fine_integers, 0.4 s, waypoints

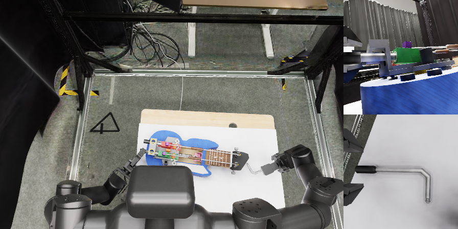R 290 -593 66, 6 -13 -99, 91 42 0, 54. L 326 118 116, 79 -60 15, 23 6 -97, 31. Camera 59 -16 1364, 36 -1 -93, 3 -100 2
28988,-59317,6574,16331,25440,-1139,5353,32623,11750,11558,-5914,15396,-16314,3101

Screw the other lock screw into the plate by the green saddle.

28995,-59320,6570,16334,25443,-1141,5448,32881,12093,11368,-7573,16716,-16106,3204
